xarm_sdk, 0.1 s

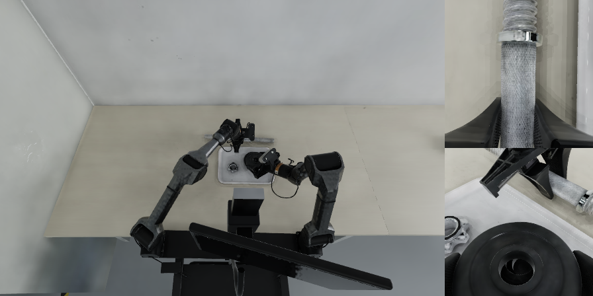R 361 -125 45, 57 63 -53, 73 -69 -4, 93. L 500 -58 18, 33 -26 -91, -93 5 -36, 24. Camera -160 38 1046, 51 0 -86, 0 -100 1
right.set_servo_cartesian([360.8, -124.8, 44.6, -175.6, -58.1, 42.9])
right.set_gripper_position(797)
left.set_servo_cartesian([499.7, -58.5, 18.2, -158.6, -13.0, -98.3])
left.set_gripper_position(205)

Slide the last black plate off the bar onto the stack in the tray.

right.set_servo_cartesian([366.6, -119.2, 52.4, -177.2, -61.6, 44.9])
right.set_gripper_position(645)
left.set_servo_cartesian([520.8, -67.0, 9.7, -151.7, -14.1, -99.5])
left.set_gripper_position(0)
